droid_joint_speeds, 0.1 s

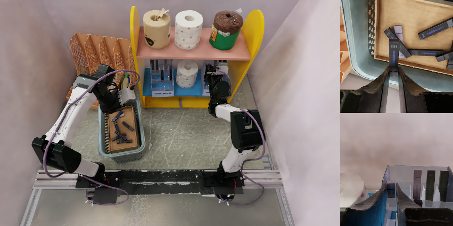R joints 8 101 51 65 3 1, 511 -241 265, 96 8 28, 9 -100 -4, 13. L joints -18 84 90 -80 8 55, 266 229 222, 21 -21 -96, -94 -32 -14, 12. Camera -178 -8 951, 51 -3 -86, -1 -100 3

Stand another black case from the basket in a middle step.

[0.00, 0.00, 0.00, -0.01, 0.00, 0.00, 1.00, 0.01, 0.00, 0.03, -0.01, 0.00, 0.01, 1.00]
